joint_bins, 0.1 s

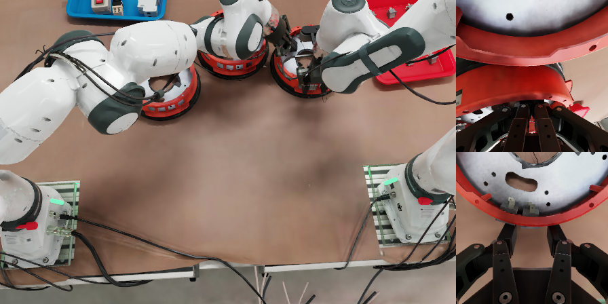R joints 40 -2 -3 -157 -2 154 40, 307 -284 63, 0 0 -100, 0 -100 0, 42. L joints -62 64 8 -62 -41 155 -107, 470 -240 50, 13 -55 -83, 96 -13 24, 0. Camera -249 8 1085, 34 -2 -94, -7 -100 0

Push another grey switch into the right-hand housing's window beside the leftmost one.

128 128 128 128 128 128 128 129 128 128 128 128 128 128 128 0
